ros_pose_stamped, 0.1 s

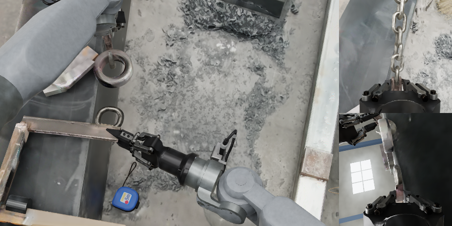R 478 100 11, 59 81 -7, -20 6 -98, 15. L 721 81 23, 34 1 -94, 3 -100 0, 23. Camera 126 34 973, 36 -6 -93, -17 -99 0
right_pose: {position: {x: 0.4778, y: 0.1003, z: 0.0110}, orientation: {x: -0.671, y: 0.293, z: -0.147, w: 0.664}}
right_gripper: {position: 0.0154}
left_pose: {position: {x: 0.7210, y: 0.0807, z: 0.0229}, orientation: {x: -0.985, y: -0.016, z: -0.174, w: 0.001}}
left_gripper: {position: 0.0230}

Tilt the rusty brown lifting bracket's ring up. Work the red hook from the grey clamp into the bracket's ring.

right_pose: {position: {x: 0.4777, y: 0.0996, z: 0.0130}, orientation: {x: -0.671, y: 0.288, z: -0.153, w: 0.666}}
right_gripper: {position: 0.0000}
left_pose: {position: {x: 0.7192, y: 0.0780, z: 0.0227}, orientation: {x: -0.983, y: 0.000, z: -0.186, w: 0.000}}
left_gripper: {position: 0.0000}
